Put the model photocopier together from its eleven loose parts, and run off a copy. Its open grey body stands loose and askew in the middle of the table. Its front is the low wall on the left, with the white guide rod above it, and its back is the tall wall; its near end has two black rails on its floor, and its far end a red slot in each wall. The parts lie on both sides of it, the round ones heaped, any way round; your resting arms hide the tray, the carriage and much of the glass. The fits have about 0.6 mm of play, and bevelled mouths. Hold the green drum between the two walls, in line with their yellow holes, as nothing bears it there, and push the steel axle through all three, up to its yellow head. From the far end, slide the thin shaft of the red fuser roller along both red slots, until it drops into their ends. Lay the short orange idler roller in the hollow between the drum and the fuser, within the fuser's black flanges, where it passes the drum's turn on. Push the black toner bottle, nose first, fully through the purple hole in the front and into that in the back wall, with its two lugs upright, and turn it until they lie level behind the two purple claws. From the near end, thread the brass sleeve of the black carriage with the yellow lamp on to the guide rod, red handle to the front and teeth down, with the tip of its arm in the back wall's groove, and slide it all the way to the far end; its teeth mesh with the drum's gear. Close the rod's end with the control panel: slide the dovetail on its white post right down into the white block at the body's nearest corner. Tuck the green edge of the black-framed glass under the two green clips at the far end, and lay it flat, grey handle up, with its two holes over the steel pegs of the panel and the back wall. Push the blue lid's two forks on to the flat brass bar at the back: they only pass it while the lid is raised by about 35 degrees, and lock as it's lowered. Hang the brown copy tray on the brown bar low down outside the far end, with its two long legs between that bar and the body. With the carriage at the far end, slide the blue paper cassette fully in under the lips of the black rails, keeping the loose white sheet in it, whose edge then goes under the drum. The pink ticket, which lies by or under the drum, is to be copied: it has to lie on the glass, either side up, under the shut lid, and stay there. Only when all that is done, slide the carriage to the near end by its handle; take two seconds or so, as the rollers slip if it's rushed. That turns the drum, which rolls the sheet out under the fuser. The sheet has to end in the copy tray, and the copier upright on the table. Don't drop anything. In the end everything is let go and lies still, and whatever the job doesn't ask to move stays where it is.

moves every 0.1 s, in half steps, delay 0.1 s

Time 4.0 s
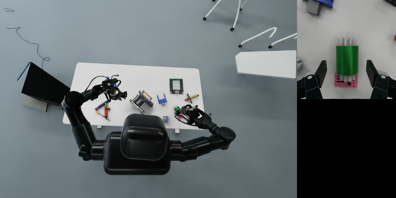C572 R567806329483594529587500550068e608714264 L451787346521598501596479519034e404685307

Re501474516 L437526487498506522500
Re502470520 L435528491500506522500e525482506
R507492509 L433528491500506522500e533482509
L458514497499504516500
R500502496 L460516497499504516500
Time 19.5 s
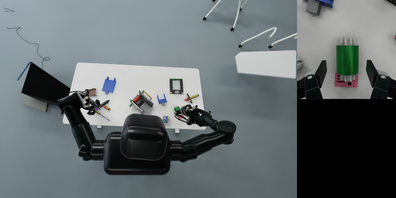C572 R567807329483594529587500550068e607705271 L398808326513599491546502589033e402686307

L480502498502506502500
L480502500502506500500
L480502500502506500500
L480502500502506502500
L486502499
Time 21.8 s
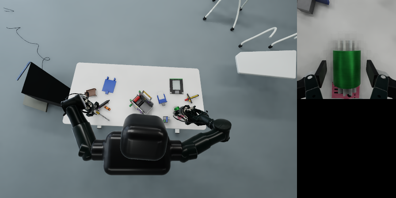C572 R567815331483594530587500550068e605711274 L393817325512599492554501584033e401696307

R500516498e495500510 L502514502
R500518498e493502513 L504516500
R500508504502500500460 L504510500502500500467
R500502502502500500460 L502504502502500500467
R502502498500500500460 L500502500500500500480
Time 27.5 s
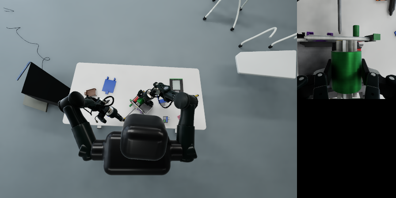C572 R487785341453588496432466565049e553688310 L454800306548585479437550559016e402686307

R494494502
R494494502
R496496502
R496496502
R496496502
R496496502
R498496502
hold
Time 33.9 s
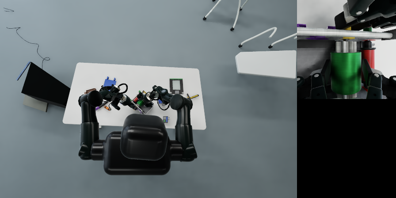C572 R485801342452588497432465565056e550701311 L477799330548585480437550560028e422694313

hold
R514472501 L485472507
R528444502 L469446513
R527426508502502500480 L453458514505506508510
R517424507502502500480 L448482506509514513510
R508432505502500500488 L456494500509514513506
R519442506502502500500 L448502500511516515500
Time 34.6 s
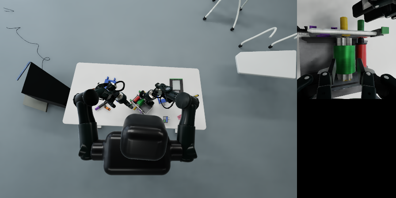C572 R490787341452588497433466566038e556690310 L468792331541589480438544565037e420686312

R529446508502506500500 L436508501514522519500
R551466510502510500500 L436510503514524519500e516472497
R567484511504514502500e537464483 L442510505514522519500e520476496
R559496509502512500500e523472486 L458508499509518513500
R555500508502510498500 L466506501507516509500
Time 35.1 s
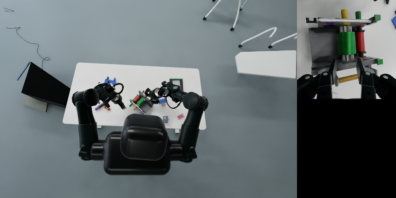C572 R501779343452588502438465570037e564681306 L453794332523596484447526581037e421681311

R561508509502512500500 L460508503509518511500
R573514508502514500500 L458508505509518513500
R571520506502514500500 L458508503507518513500
R571522506502514500500 L460510505509520511500
R571524504500514500500 L462510505509520511500
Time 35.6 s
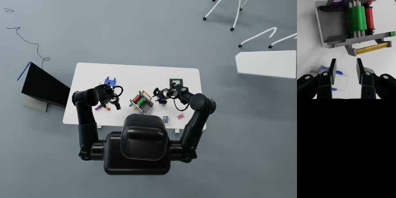C572 R517782346453588509446463575037e572680303 L443796333511599489459515590037e423679311

R544516502500510500500 L478506502504510506500e512494499
R542516503500510500500 L478506502504512506500
R557520505502512500500 L468508505505520510500
R573526506502514498500 L464510505507520509500
R545516504500508500500 L480506502504512506500
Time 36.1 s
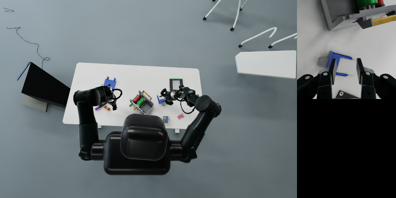C572 R531787347455588515453462580037e579682301 L435798334502600494472507596037e425678311

R545516504500508500500 L480506500502512506500
R559520505502512500500 L472508506505520508500
R573526506500516498500 L468510505507522509500
R544516502500510498500 L482508501502512506500
R545514504500508498500 L484506499502512504500e488506501
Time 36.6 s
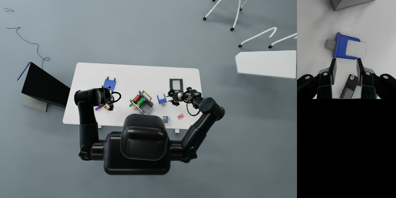C572 R544792349457588520461462584037e584686298 L429800336495600498487501599037e425678311

R559520505502510500500 L476510504504520506500e486506501
R575526506502514498500e529524484 L474512500502520506500
R546518500500510498500 L484508499500512504500
R542516503500510498500 L484508497500514504500
R557520505500512498500 L480510500502520504500
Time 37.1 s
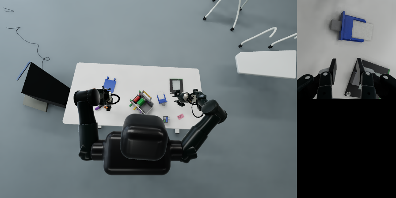C572 R557796350460588524468462587037e589689296 L424801337490600502502498600037e424679311

R571524506500514498500 L478512498502522506500
R546516502500508498500 L486508497500514504500
R544516502500508498500 L490510495500514504500
R557520505502512500500 L484512495500520504500e488508501
R571526506502514498500 L481512494500522504500e486508501
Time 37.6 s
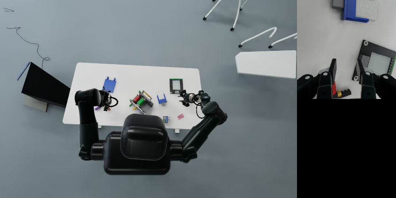C572 R570800352464589528475462589037e591694294 L420803338487599506519496598037e425680311

R546518500500508498500 L490508495500512502500
R538516501500508498500 L491508493498510500500
R540516503500508498500 L491508493498514502500
R540516501500508498500 L489508493498514502500
R530512502500506498500 L494508495498512500500
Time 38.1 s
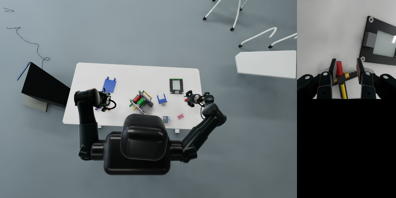C572 R583805353468589532482461590037e592699293 L417805337486599508532497595037e423681312

R524510500498504498500 L494506495498508502500
R520508500500504500500 L496506494500506502500
R516506501e507514493 L496504494500506500500e488504499
R508504501 L496504494e486504499
R506502500 L493506493498508500500
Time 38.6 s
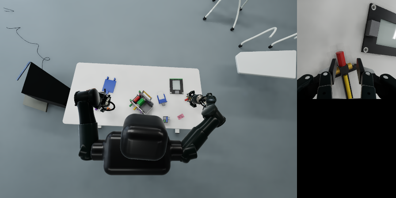C572 R588807354470589533485461591037e593702293 L416806336485599509539498592037e423682312

L491508491498516502500
L489510489496518502500
L491510489496516502500
L494508495498508500500
L500504494
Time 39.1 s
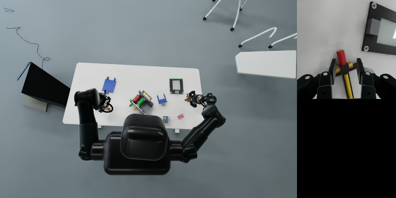C572 R589807353470589533485461591037e593703293 L414808335485598509550500586037e423683312

hold
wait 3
R498518502 L498518500
R496532504 L498532500
R492536503 L502536498
R494530502 L504530500
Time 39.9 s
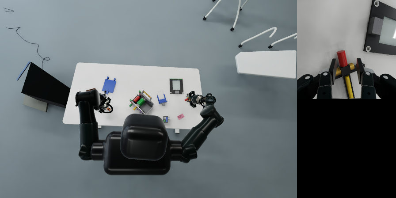C572 R589811354470589533485461591037e592707293 L413812335485599509551500586037e423686313

R494524500 L504524500
R496520500 L504520500
R496516502 L502516500e486518499
R496510500 L502510500e484512499
R496510500 L500510498
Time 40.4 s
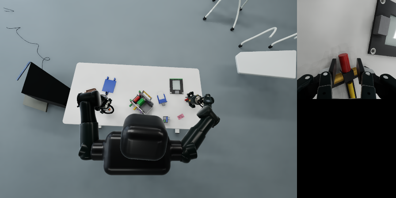C572 R588815355470589533485461591037e590712294 L414817335485599509552500586037e422691313

R496512502 L500514500
R496516500 L500516500
R496510498498500500463 L502510500500502500463
R498504498498500500463 L504504500500502500463
R498502500500500500477 L504500500500500500477
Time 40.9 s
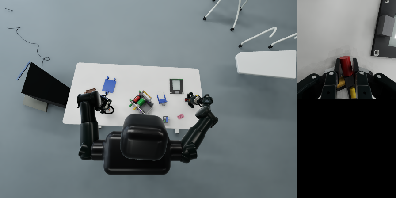C572 R588818355470590533485462591020e588715294 L413819335485599509551500586022e421694313

R498502500500500500483 L502500500500500500480
R498500500500500500483 L502502500500500500480
R498500500500500500483 L502502500500500500480
hold
hold
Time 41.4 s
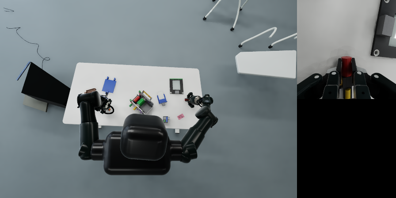C572 R588818355470590533486462591018e588715294 L413819335485598509551500586021e421693313

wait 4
L506472500500502500490
L508444501500504500490
L523438512504518500490
L538446517506532498490
L549454514504538496490
L549458514504538498490
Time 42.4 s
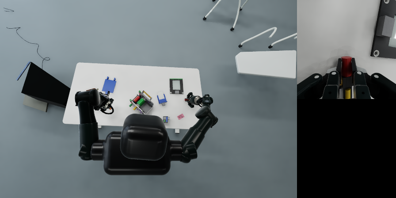C572 R587818355470590533486462591018e588715294 L420808336488599512565498576021e423683312

L551460514504538498490e507464491
L551460514504538496490e501466490
L549460514503536494490
L551460514504536496490
L551460514504538496490
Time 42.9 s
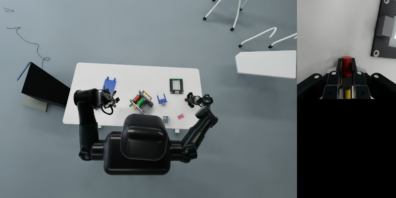C572 R587818355470590533486462591018e588715294 L433798339497598517587494549021e427674310

L553460514504538496490
L551460514502538496490
L553460514502538496490e493476489
L552458518504538496490e489478489
L551458516502536494490
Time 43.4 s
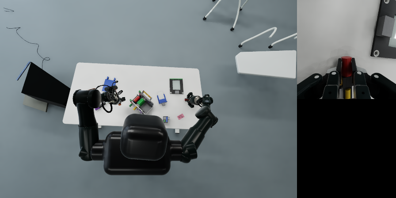C572 R587818355470590533486462591018e588715294 L446789341507598518598491515021e429667307

L551460516502536494490
L552460518502536494490
L551468516502538496490
L551472516502538496490
L553480514500538494490e495510506
